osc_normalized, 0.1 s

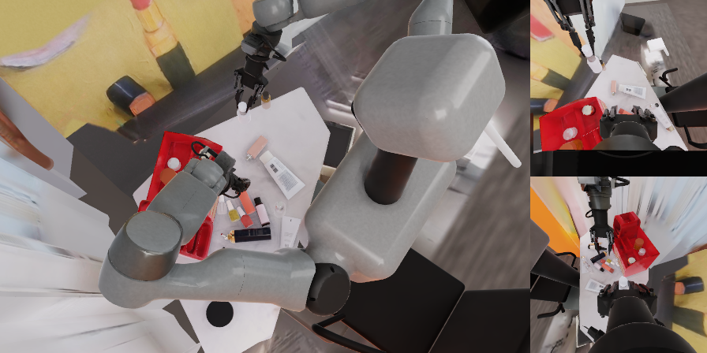R 415 -93 306, -5 51 -86, 99 12 1, 29. L 315 56 232, -1 -42 -91, -100 3 -1, 51. Camera 59 294 1422, 16 -22 -96, -81 -59 0

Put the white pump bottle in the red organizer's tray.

[0.019, 0.094, 0.041, 0.003, 0.004, 0.028, 1.00, -0.047, 0.004, -0.018, -0.009, 0.004, -0.050, -0.13]
